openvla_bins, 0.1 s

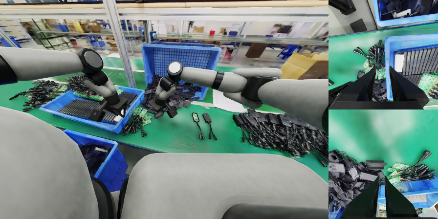R -38 5 546, -18 54 82, -70 52 -49, 12. L -222 25 466, -1 69 72, -94 -25 23, 33. Base. Camera 482, 0 -70 -72

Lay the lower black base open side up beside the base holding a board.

128 129 130 128 128 128 37 128 128 128 128 128 128 96 128 128 128
